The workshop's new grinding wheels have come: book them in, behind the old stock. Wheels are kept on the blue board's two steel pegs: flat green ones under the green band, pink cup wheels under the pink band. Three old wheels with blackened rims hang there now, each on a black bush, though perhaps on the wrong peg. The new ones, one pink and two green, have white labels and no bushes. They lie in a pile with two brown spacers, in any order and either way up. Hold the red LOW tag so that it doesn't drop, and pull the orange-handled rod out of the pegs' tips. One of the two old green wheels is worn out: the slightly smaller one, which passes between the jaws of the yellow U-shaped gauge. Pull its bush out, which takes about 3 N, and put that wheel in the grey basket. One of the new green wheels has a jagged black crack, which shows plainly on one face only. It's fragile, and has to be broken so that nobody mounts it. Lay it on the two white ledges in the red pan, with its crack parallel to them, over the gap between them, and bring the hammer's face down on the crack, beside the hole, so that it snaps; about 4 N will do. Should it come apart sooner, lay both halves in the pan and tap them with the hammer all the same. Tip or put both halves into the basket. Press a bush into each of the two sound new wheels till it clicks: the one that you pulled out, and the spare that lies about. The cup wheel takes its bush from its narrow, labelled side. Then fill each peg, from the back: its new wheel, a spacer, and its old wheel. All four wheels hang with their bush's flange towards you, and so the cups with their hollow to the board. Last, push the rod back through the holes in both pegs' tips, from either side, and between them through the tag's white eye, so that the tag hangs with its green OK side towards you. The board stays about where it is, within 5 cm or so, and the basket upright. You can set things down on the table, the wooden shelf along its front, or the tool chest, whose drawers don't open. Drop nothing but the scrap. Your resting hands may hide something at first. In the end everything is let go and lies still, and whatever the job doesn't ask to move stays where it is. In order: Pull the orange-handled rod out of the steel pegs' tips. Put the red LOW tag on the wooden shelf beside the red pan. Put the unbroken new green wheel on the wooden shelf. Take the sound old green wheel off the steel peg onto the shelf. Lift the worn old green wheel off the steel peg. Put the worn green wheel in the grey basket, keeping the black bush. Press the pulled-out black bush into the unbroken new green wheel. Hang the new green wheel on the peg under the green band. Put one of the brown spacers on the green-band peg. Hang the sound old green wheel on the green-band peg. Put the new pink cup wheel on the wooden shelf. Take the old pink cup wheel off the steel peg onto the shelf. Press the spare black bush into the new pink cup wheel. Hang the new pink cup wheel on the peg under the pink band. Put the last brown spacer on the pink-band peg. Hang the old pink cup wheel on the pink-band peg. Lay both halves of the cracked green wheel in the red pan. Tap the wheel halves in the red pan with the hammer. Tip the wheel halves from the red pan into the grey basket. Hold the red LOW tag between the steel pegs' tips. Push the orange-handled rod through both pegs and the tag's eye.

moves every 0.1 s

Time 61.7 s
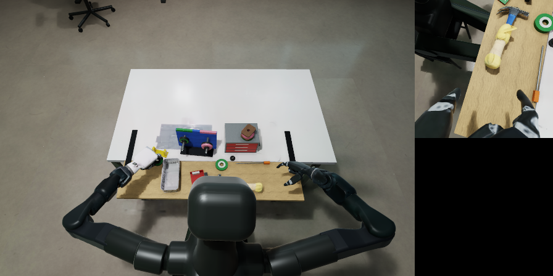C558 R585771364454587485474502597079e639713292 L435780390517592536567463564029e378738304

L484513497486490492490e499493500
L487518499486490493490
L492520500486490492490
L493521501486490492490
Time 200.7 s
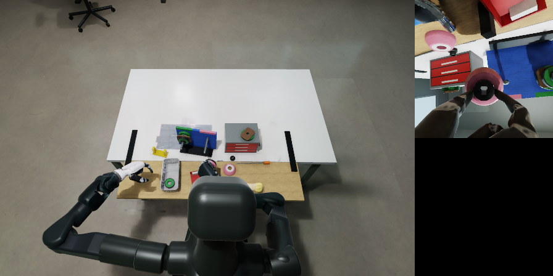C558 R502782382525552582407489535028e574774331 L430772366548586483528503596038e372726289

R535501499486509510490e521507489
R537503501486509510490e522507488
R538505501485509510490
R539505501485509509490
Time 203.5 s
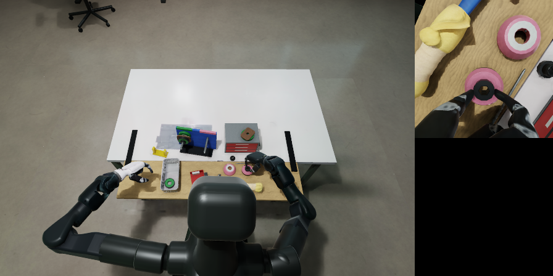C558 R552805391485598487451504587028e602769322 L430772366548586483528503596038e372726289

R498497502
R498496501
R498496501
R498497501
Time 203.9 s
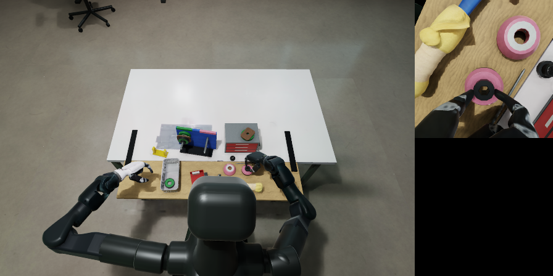C558 R552805391485598487451504587028e602769322 L430772366548586483528503596038e372726289

R499498502
R499498501
hold
hold
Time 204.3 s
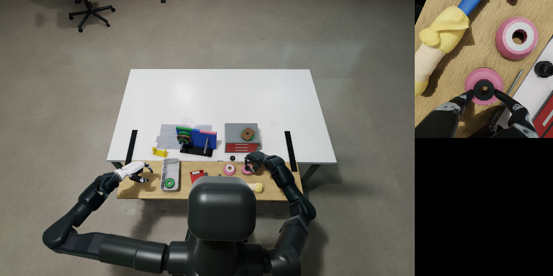C558 R552804391485598487451504587028e601769322 L430772366548586483528503596038e372726289

hold
R500504500
R500507500
R500510499
R500511499
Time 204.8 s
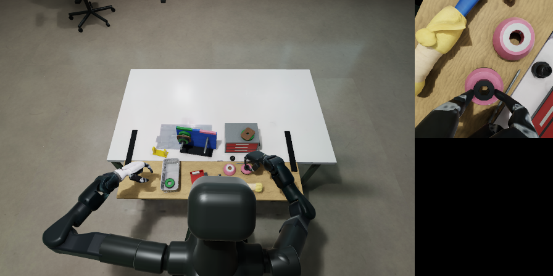C558 R551804392484598488451502587028e601769322 L430772366548586483528503596038e372726289

R501511499
R501510498
R501510498
R501511498
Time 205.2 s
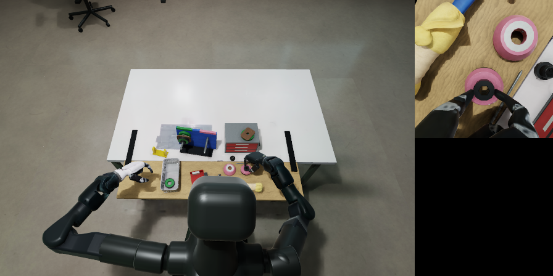C558 R551807392484598489451502587028e601770322 L430772366548586483528503596038e372726289

R501510498
R501507498499500498522
R501504499499500498522
R501502499499500499517
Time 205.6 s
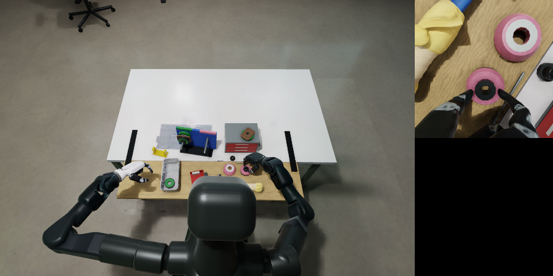C558 R551808392484598488451502587036e600771322 L430772366548586483528503596038e372726289

R501503499499500499505
R502504499
R502503499
R501503499
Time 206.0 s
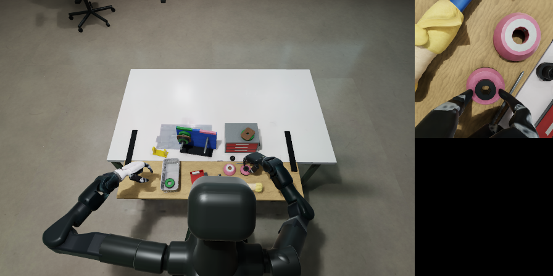C558 R551808392484598488451503587037e600771322 L430772366548586483528503596038e372726289

R501502499
R501502499
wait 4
R501497499
R501493499
R499485500501499500500
R497478502
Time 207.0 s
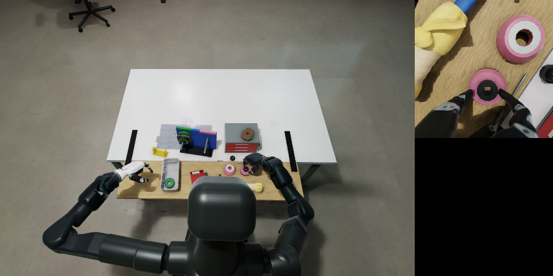C558 R551808391486598486450505587038e600770322 L430772366548586483528503596038e372726289

R494478507505496498500
R490479511508494496500
R486485515510491493500
R482491516512489492500
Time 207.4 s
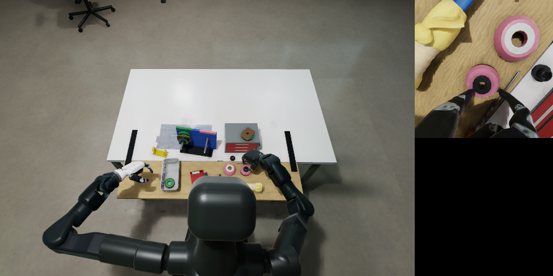C558 R550805394497600493444504583038e599767325 L430772366548586483528503596038e372726289

R480492517513489492496
R478494516512488492500
R478494516512488492500
R478494517512488492500
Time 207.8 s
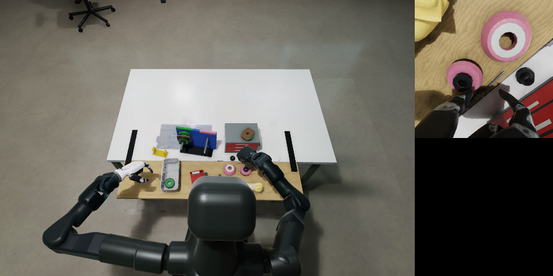C558 R545806399513599509433502574038e595765330 L430772366548586483528503596038e372726289

R478494517512488492500
R478494516512489492500
R478494515511489493500e490487513
R479494513509490494500e492486512
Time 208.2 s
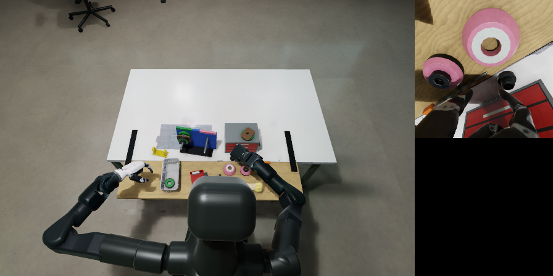C558 R540808404525594524423504563038e591763333 L430772366548586483528503596038e372726289

R486492512508492495500
R487491511507494497500
R488493509506494498500
R487494507505494498500
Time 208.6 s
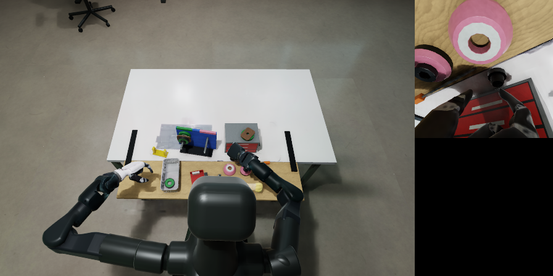C558 R538807408529590532419505559038e589761336 L430772366548586483528503596038e372726289

R488494506505495498500e497489507
R489494505504496500500e499489507
R491492506504496500500
R492492507504497500500
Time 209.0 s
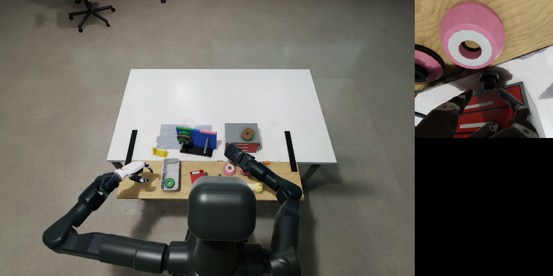C558 R535808409531587538416507554038e587759338 L430772366548586483528503596038e372726289

R493493505503498500500
R494494503
R494494502
R495494502
R495494501
R495494501
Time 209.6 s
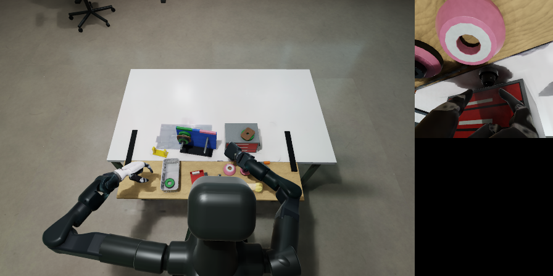C558 R535808410532586540416507553038e587758338 L430772366548586483528503596038e372726289

R496495501
R498497501
R498498501
hold
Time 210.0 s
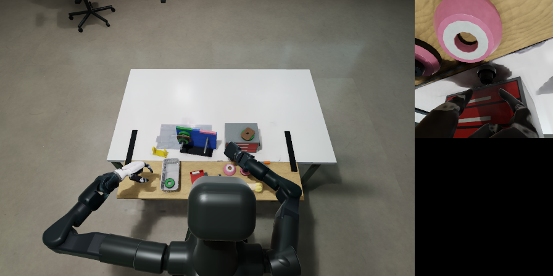C558 R535807411531586540415506553038e587758338 L430772366548586483528503596038e372726289

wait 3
R500502500
R500505499
R499509499500499500493
R499512499500499500493
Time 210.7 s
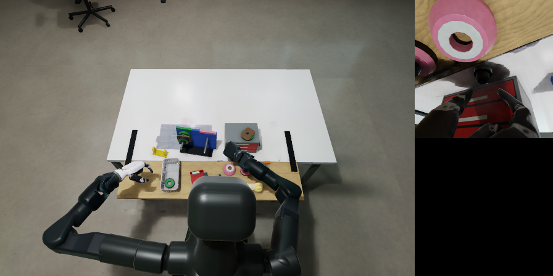C558 R533807411529586542415504552035e587758338 L430772366548586483528503596038e372726289

R501511499
R502513498e499499501
R502514498e499498501
R502510500
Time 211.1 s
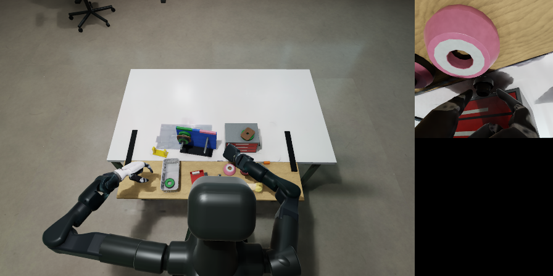C558 R533812410530586541415505552033e586758338 L430772366548586483528503596038e372726289

R501505501
R501503500
R500504500
R501505500500500499490
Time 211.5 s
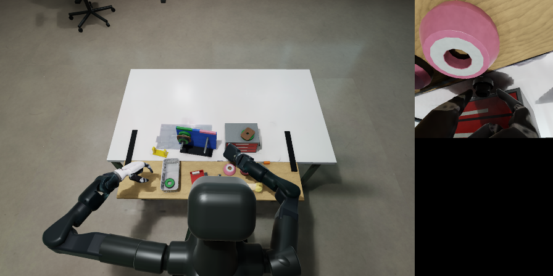C558 R533812411530586541415504552033e586758338 L430772366548586483528503596038e372726289

R501505499500500499490
R500504499500500499477
R501503499500500499481
R501502499500500499486
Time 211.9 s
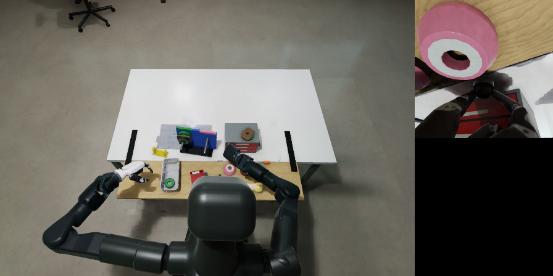C558 R533813411530586541415505552019e586759338 L430772366548586483528503596038e372726289

R501502500500500499486
R502502500500500499486
R501502499
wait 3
R501496500 L507500502499500497500
R500491500 L515499503497500494500
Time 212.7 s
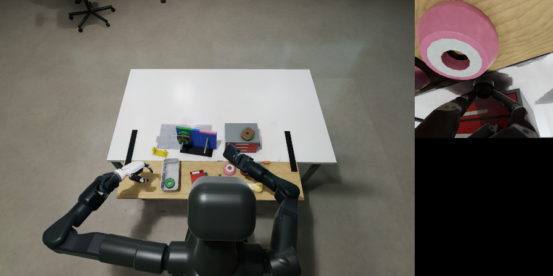C558 R533813411530586541415505552019e586758338 L430772366549585483528504596038e373727289

R501482499500500502490 L526498506495499489500
R500476498501501504490 L536498508495499485500
R502478501502501503490 L529498506497500489500
R502480497503501506490 L529498505496501489500
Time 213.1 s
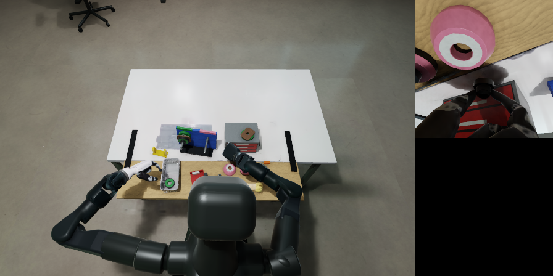C558 R532806409527587542414501552019e588757338 L441772367562575478527506596038e375735295

R501480492503501511490 L534497507494500486500
R503485493502501509490 L528497507496500489500
R505490490502501510490 L529499506496500489500e507509517
R503488487504501515490 L534498507495499487500e508510519
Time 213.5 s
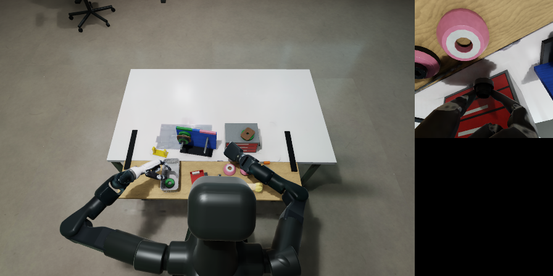C558 R531800407517587546415490552019e593758335 L452771369573563473527509596038e377740299

R503491489503501512490 L526499506496500491500
R506494488502502512490 L529498506496501489500
R503489486504501515490 L534497507494500486500
R503491488503501512490 L528498506496499489500e509507517
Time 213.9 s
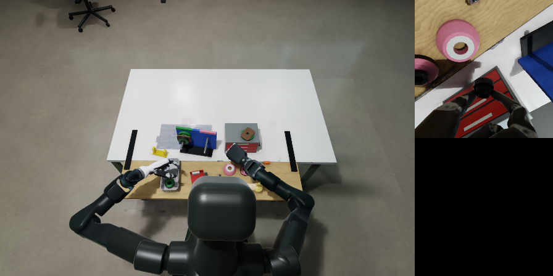C558 R530794402499585553420468550019e600763328 L465771371583547469528513595038e381747306

R504494487502501511490 L528499506496499489500e509505517
R502490486503501515490 L532499506494500488500
R503491488502501512490 L526498506496500490500
R504494487502502511490 L530499505496501489500
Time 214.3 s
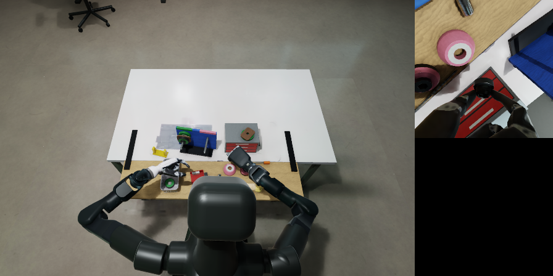C558 R530790398486581557427453549019e604768321 L475770372589532467530515594038e386751311

R502489486504502515490 L534498507494499486500e516513520
R502492488503501512490e503519479 L527499506495499489500e512504518
R503495487502501512490e501521477 L529500504496501490505
R501490486503501515490 L534498508495500487505
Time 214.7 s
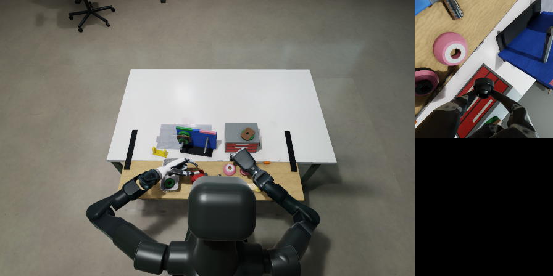C558 R531784395474574562437438547019e606773314 L486770374593515467531518594039e391756317

R499494487502500512490 L528497506496500489500
R500494487502500512490 L530498504495500489500e519513515
R500488486504501515490 L533498507494499486500e523516516
R500491488503501512490e493520478 L526500506496500490500
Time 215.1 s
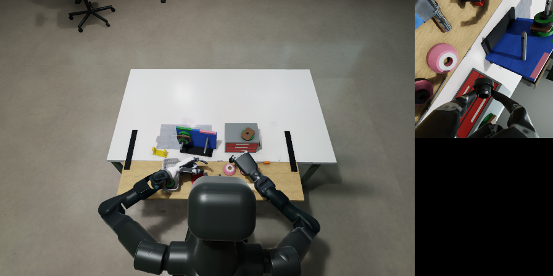C558 R530780390462564567448426543019e606779307 L497769376594497467533519592039e399763321

R500494487502501512490e491521477 L531499504495500489500
R499490486503501516490 L535498506494499486500
R499493487502500512490 L527499505495499489500
R500493487502500512490 L530499504495500489500
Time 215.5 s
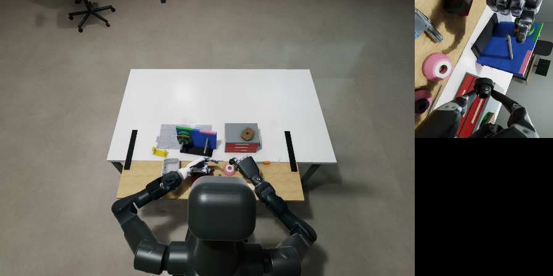C558 R530776386453554570462416539019e602785300 L509769377593481468536521591039e410771324

R500488487503501514490 L531499506494499488500e530520507
R499490489503501512490e488515482 L525500506495499489500
R499491488503501513490e486516481 L522500502496500491500
R499489487503501515490 L517501503496500493500
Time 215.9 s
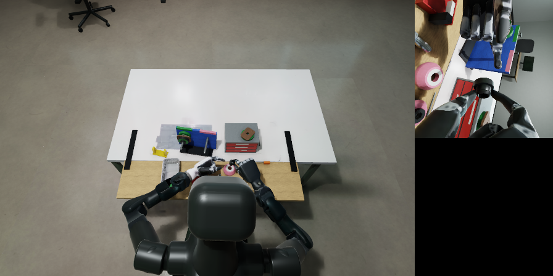C558 R529771382446541574477409534019e599790294 L517768379590467471537522590039e418777326

R499491488502500513490 L514501502497500495500
R500493490502500511490 L508501501499500497500
R500493492502501509490 L503500500
R500494494502500508490
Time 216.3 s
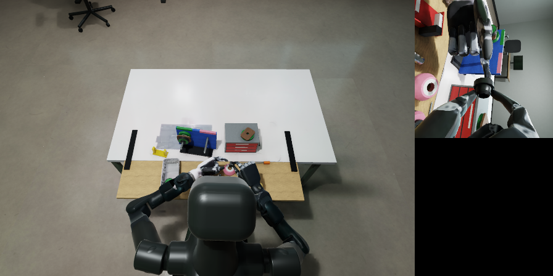C558 R528768378441531575489405530019e595793290 L520768379589464472538522590039e421778326

R500493494502500507490
R501494496501501506490
R501494495501501506490
R501493495502500507490
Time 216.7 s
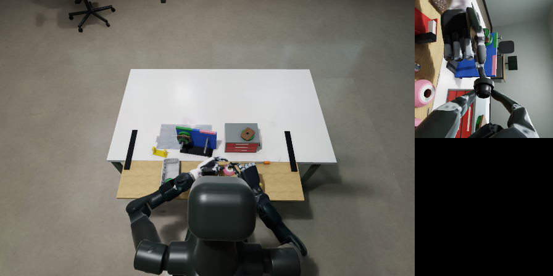C558 R528766376439524576496404528019e593795288 L520768379589464472538522590039e421779326

R501495497502500505490
R501497499
R502498500
R502498500
R502498500
R502498500
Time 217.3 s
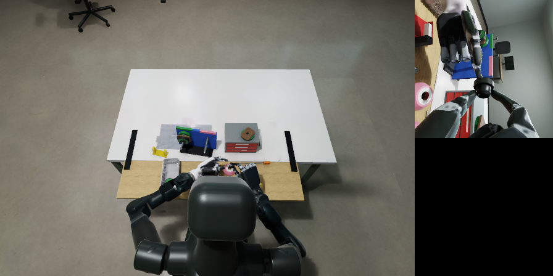C558 R528765375439522576499404527019e592795287 L520768379589463472538522590039e422779326

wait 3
L502500499
L505499499499500499500
L509497497
L511496497499500498500
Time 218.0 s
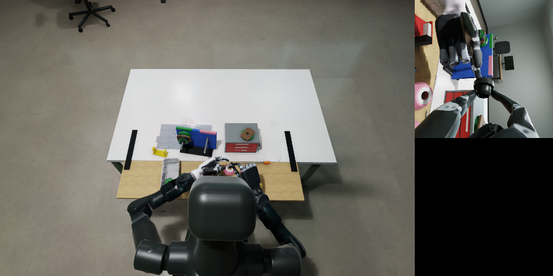C558 R528765375439522576499404527019e592795287 L522768379588462472538522590039e423779326

L509496497
L508497497
L507497498
L508497497
